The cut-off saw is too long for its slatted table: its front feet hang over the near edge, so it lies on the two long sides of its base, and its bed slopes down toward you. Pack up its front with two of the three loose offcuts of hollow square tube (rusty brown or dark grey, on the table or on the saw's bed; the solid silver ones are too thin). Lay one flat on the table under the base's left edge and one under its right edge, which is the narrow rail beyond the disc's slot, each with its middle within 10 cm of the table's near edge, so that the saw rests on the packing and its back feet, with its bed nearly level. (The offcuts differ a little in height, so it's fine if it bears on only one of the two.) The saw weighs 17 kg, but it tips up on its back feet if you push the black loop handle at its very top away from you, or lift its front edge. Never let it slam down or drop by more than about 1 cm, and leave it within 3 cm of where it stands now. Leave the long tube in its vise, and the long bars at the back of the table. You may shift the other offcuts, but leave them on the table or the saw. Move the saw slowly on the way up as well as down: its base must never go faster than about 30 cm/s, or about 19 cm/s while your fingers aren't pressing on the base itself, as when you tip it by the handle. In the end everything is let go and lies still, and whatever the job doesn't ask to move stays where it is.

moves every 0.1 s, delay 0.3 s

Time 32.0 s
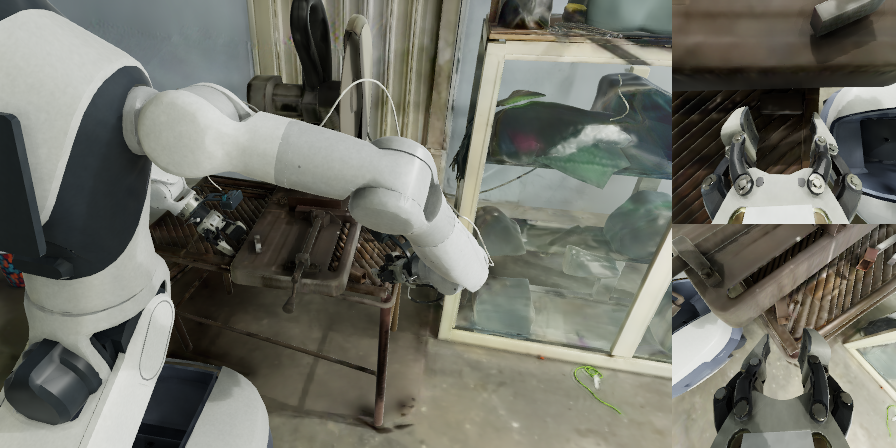C533 R522665460448553566579501561039e516570387 L429679502574565485480501402074e326588484

L501497502
L501498502
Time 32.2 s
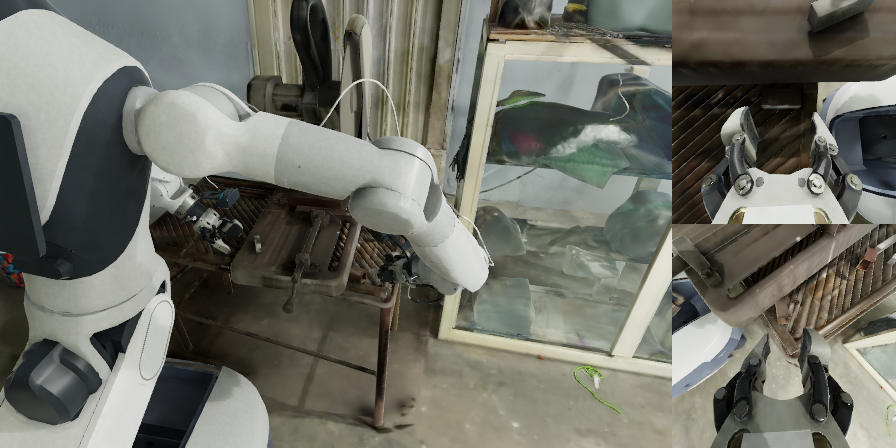C533 R522665460448553566579501561039e516570387 L427678502574566485480501402074e324587484

L501498503
L501498502
